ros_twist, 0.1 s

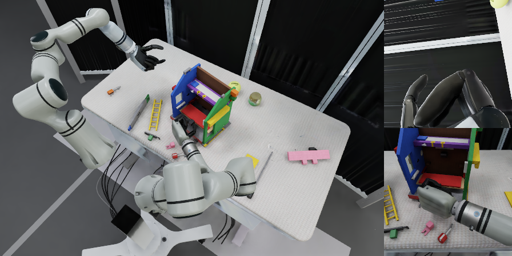R 384 21 61, 86 -5 -51, 3 100 -5, 17, tips -15 99 106, -32 116 132, -29 87 77, -41 86 60, -60 81 54. L 518 271 235, 87 -49 7, 12 7 -99, 69, tips 22 82 125, 43 139 142, 36 84 80, 48 85 63, 64 81 53. Camera -136 -338 976, 46 31 -83, 57 -82 0

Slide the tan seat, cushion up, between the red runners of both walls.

right_twist: {linear: {x: 0.027, y: -0.002, z: 0.004}, angular: {x: 0.00, y: 0.00, z: 0.00}}
right_gripper: {position: 0.000}
right_thumb: {thumb_x: 0.000, thumb_y: 0.000, thumb_z: 0.000}
right_index: {index_x: 0.000, index_y: 0.000, index_z: 0.000}
right_middle: {middle_x: 0.000, middle_y: 0.000, middle_z: 0.000}
right_ring: {ring_x: 0.000, ring_y: 0.000, ring_z: 0.000}
right_little: {little_x: 0.000, little_y: 0.000, little_z: 0.000}
left_twist: {linear: {x: 0.000, y: 0.000, z: 0.000}, angular: {x: 0.00, y: 0.00, z: 0.00}}
left_gripper: {position: 0.075}
left_thumb: {thumb_x: 0.000, thumb_y: 0.000, thumb_z: 0.000}
left_index: {index_x: 0.000, index_y: 0.000, index_z: 0.000}
left_middle: {middle_x: 0.000, middle_y: 0.000, middle_z: 0.000}
left_ring: {ring_x: 0.000, ring_y: 0.000, ring_z: 0.000}
left_little: {little_x: 0.000, little_y: 0.000, little_z: 0.000}
